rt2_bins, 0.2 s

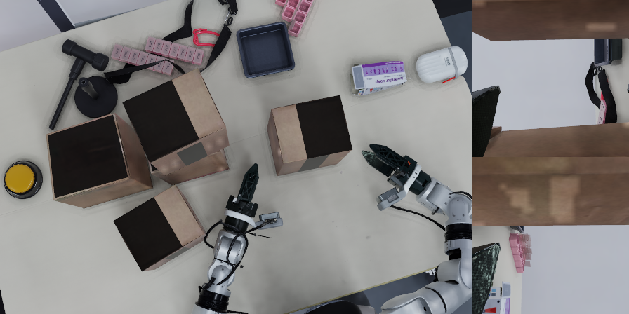R 318 -230 119, 80 60 0, 0 0 100, 82. L 357 13 125, 79 -61 1, 1 0 -100, 82. Camera 200 105 1547, 14 -5 -99, -33 -94 0

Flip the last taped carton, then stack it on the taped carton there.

0 130 126 125 128 129 125 0 128 128 123 130 130 127 0
